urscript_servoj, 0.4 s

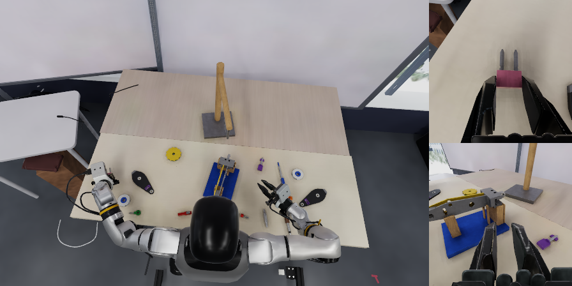R joints -29 -99 85 -14 73 -57 20, 252 -173 129, 69 70 -17, 71 -71 -1, 17. L joints -11 54 33 22 -26 59 -20, 270 459 43, 64 28 -72, 41 -91 0, 26. Camera -91 8 1041, 49 1 -87, 7 -100 2
servoj([-0.5005, -1.7207, 1.4857, -0.2427, 1.2826, -1.0006, 0.3573]) # right
rq_move(203) # right
servoj([-0.2005, 0.9388, 0.5756, 0.3811, -0.4622, 1.0237, -0.3530]) # left
rq_move(175) # left

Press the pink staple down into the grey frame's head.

rq_move(205) # right
servoj([-0.1915, 0.9412, 0.5846, 0.3737, -0.4676, 1.0163, -0.3526]) # left
rq_move(213) # left
